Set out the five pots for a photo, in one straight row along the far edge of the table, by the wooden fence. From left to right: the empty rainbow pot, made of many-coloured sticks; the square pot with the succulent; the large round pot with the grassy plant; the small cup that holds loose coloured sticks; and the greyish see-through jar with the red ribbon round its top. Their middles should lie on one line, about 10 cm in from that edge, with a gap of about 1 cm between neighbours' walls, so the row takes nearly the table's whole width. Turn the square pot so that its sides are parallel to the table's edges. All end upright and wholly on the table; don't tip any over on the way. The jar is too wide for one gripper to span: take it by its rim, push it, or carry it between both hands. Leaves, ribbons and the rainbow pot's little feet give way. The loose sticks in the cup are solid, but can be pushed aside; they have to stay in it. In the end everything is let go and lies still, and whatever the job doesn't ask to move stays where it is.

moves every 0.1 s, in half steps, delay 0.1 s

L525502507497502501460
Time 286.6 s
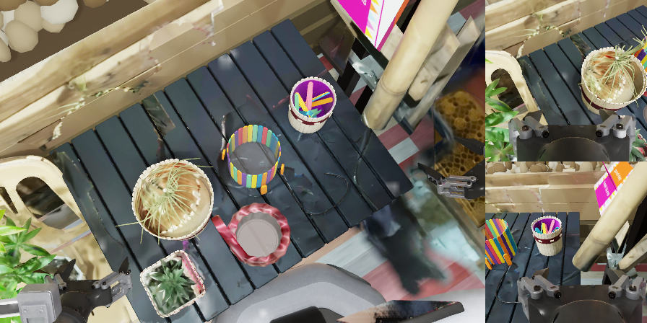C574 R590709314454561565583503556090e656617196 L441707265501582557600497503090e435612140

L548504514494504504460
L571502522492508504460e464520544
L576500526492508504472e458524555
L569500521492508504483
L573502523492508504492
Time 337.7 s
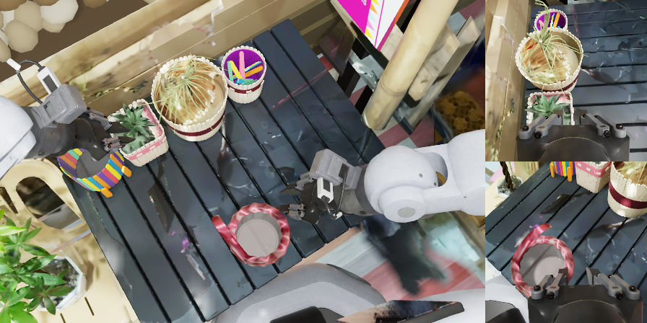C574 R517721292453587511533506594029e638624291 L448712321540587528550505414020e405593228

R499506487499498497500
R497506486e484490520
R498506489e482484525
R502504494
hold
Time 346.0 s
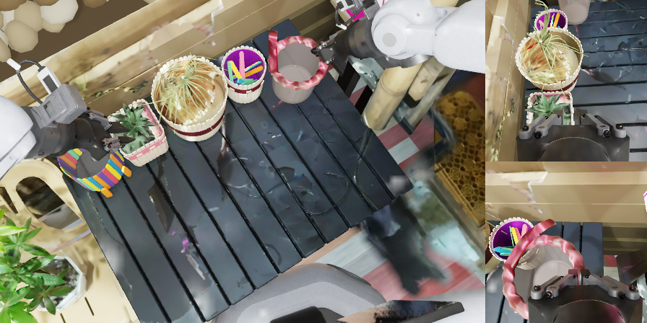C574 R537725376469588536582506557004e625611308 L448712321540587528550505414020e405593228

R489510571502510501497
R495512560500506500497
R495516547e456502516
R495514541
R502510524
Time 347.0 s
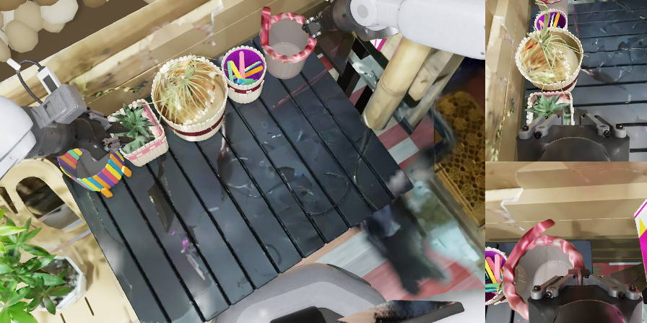C574 R534732393471588537585506552004e609615312 L448712321540587528550505414020e405593228

R499516502e485498505
R501516503e485496505
R501512503
R503506503
hold
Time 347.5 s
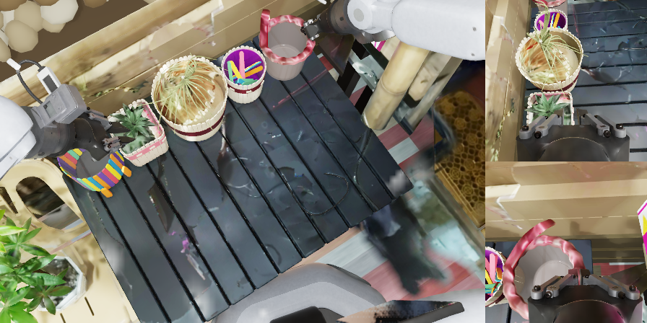C574 R534735393471588537585506553004e606616313 L448712321540587528550505414020e405593228

hold
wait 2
R498502499500500500518
R498500499500500500518
R501498498500500500515
hold
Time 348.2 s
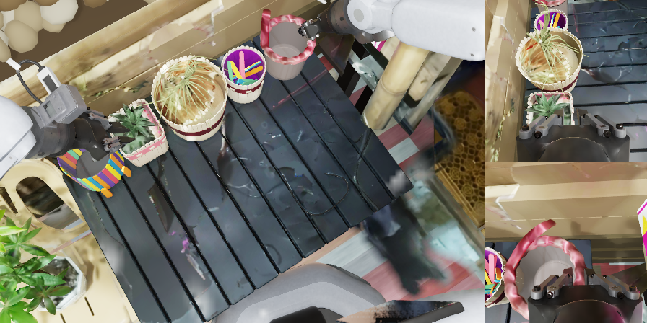C574 R533735393471588537585506553018e607615313 L448712321540587528550505414020e405593228

R514466486
R526434476
R528412465502500501524
R519408456501498503524
R519410447499498502517
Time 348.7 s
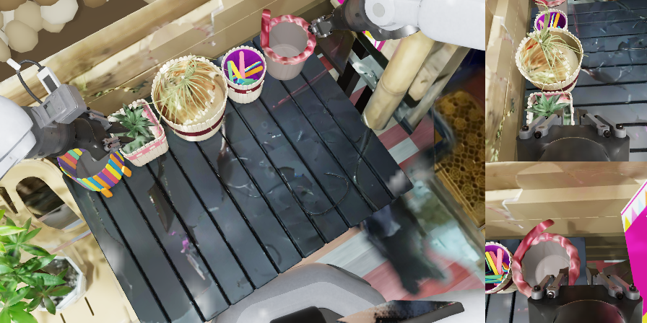C574 R539723388472588538585505552034e618608312 L448712321540587528550505414020e405593228

R521410448499500502505
R508446467
R497480486
R499498497
hold
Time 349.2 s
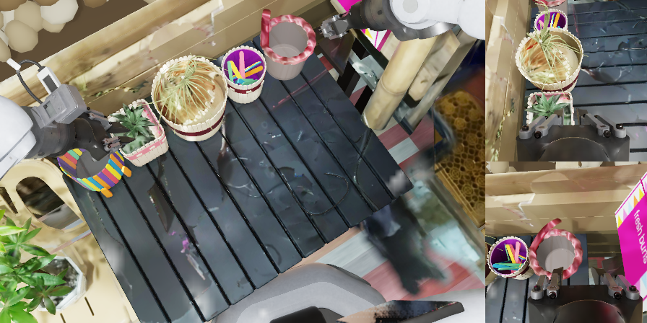C574 R542710380471588538585506552044e630601308 L448712321540587528550505414020e405593228

hold
hold
hold
hold
hold
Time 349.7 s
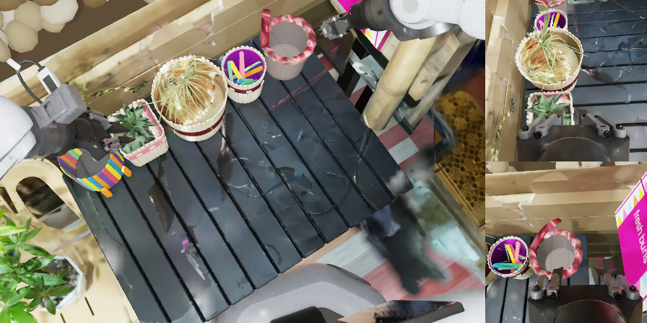C574 R542710380471588538585506552045e630601308 L448712321540587528550505414020e405593228

hold
hold
hold
hold
hold
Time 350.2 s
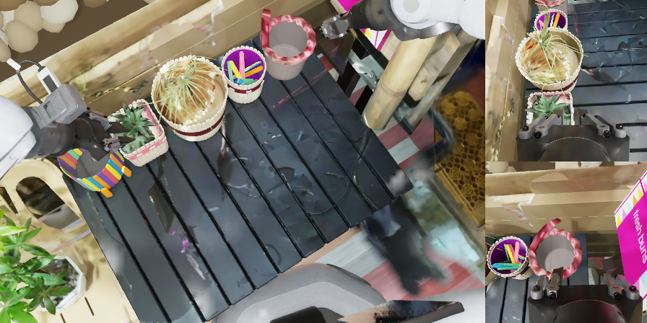C574 R543710380471588538585506552045e630601308 L448712321540587528550505414020e405593228

hold
hold
hold
hold
hold
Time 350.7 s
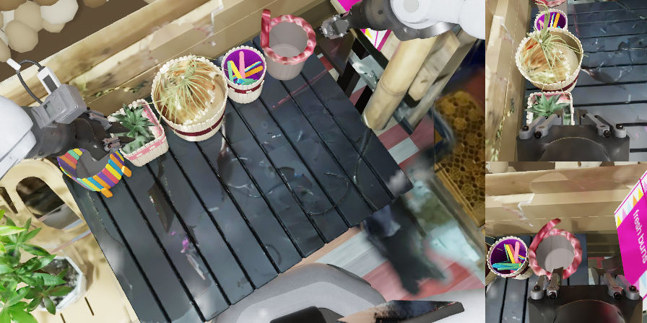C574 R543710380471588538585506552045e630601308 L448712321540587528550505414020e405593228

done
